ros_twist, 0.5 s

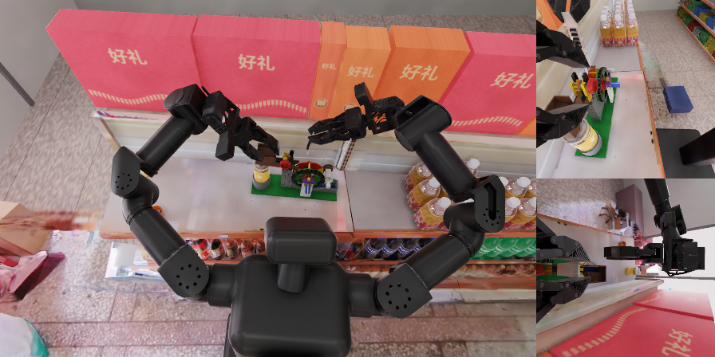R 477 -54 328, 1 87 -49, 100 -1 -1, 25. L 434 78 264, -2 -63 -78, 1 78 -63, 61. Camera -167 46 1088, 53 3 -85, 8 -100 1

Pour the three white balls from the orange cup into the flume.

right_twist: {linear: {x: 0.000, y: 0.000, z: 0.000}, angular: {x: 0.00, y: 0.00, z: 0.00}}
right_gripper: {position: 0.014}
left_twist: {linear: {x: -0.018, y: 0.054, z: 0.072}, angular: {x: 0.01, y: 0.01, z: 0.01}}
left_gripper: {position: 0.065}
